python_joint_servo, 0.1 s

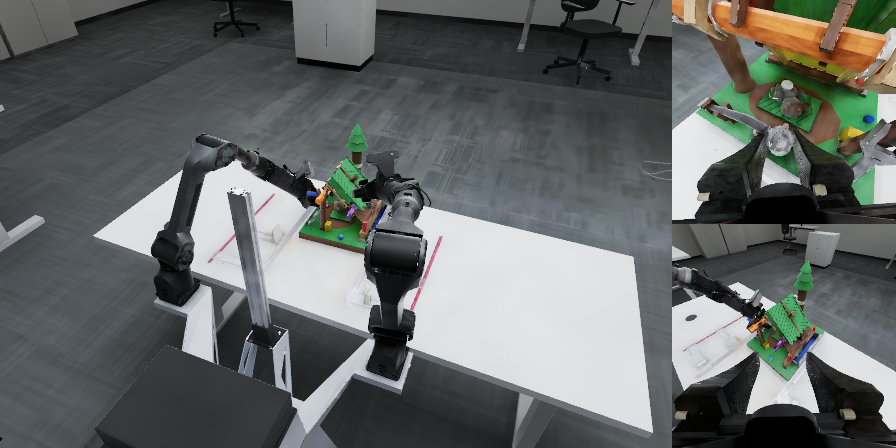R joints 9 68 -43 67 32 -80, 312 -138 281, 64 56 -53, 66 -75 1, 60. L joints -7 124 -76 -82 39 113, 477 93 67, 41 -65 -64, -85 -53 0, 32. Camera -614 -423 926, 72 31 -62, 38 -92 -1
right.servo_j([0.159, 1.180, -0.755, 1.170, 0.552, -1.404])
right.gripper.move(0.060)
left.servo_j([-0.129, 2.170, -1.324, -1.439, 0.678, 1.970])
left.gripper.move(0.032)

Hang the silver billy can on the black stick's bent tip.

left.servo_j([-0.123, 2.173, -1.337, -1.427, 0.683, 1.963])
left.gripper.move(0.000)
